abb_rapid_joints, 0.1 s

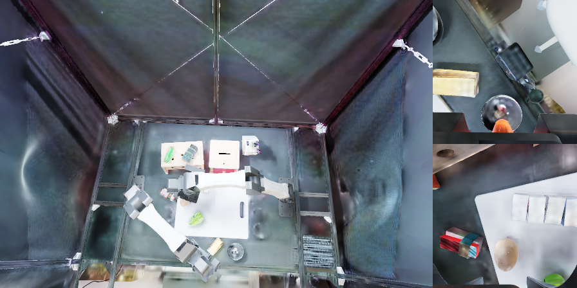R joints 5 134 128 -75 6 106, -39 123 87, 11 16 -98, -25 -95 -18, 59. L joints -44 120 101 -59 -1 -4, -269 72 65, -12 -17 -98, -79 61 -1, 24. Camera -277 -31 1345, 39 1 -92, 2 -100 0
T_ROB_R: MoveAbsJ [5.4,134.2,127.9,-74.6,6.3,106.4], vmax, fine, tool0;
T_ROB_R: g_MoveTo 59.3;
T_ROB_L: MoveAbsJ [-43.9,119.9,100.6,-59.0,-1.0,-3.6], vmax, fine, tool0;
T_ROB_L: g_MoveTo 24.4;

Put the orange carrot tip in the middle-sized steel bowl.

T_ROB_R: MoveAbsJ [6.7,137.7,131.1,-77.0,10.5,107.5], vmax, fine, tool0;
T_ROB_R: g_MoveTo 61.4;
T_ROB_L: MoveAbsJ [-43.8,120.9,96.2,-52.0,-0.9,-3.4], vmax, fine, tool0;
T_ROB_L: g_MoveTo 11.6;
